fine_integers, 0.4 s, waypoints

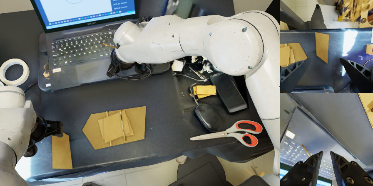R 558 -65 66, 28 12 -95, -38 93 1, 23. L 446 253 102, -6 2 -100, 40 92 0, 81. Camera 157 90 965, 28 -17 -94, -53 -85 0
55828,-6494,6605,-5473,27796,948,2307,44605,25258,10194,-6242,-30114,-180,8145

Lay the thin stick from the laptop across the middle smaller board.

62585,-10552,5157,-8129,26119,1698,2368,44604,25281,10189,-6261,-30118,-181,8240
